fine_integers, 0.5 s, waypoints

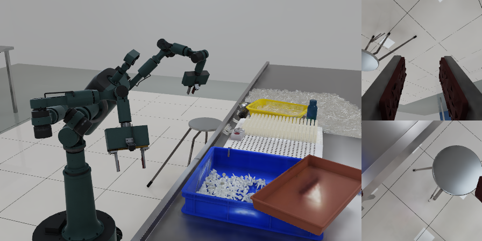R 551 -682 186, 20 -46 -86, -87 -49 6, 86. L 666 362 173, -30 34 -89, -82 -57 5, 23. Base. Camera 881 -1922 826, -11 93 -34, 99 12 0
55119,-68229,18579,24013,-13708,6027,8600,66551,36177,17332,-25644,13512,6511,2343,0,0,0

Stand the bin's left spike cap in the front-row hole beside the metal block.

55124,-68227,18592,24023,-13701,6037,8600,66545,36188,17331,-25636,13530,6499,2149,2305,-905,458
